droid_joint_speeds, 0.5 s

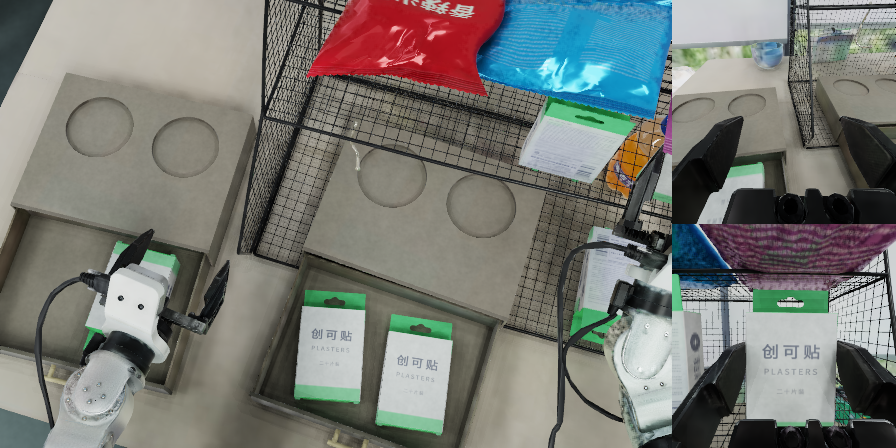R joints -60 -60 58 17 65 -36 -33, 445 -217 273, 90 -7 42, -8 -100 0, 71. L joints 6 33 31 -42 -42 44 -7, 292 231 140, 97 -13 -21, -13 -99 -1, 81. Camera 73 16 934, 34 9 -94, 26 -97 0

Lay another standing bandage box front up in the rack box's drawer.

[0.15, -0.30, 0.02, -0.54, -0.09, 0.00, -0.32, 0.20, 0.00, 0.00, 0.00, 0.00, 0.00, 0.00, 0.00, 0.00]
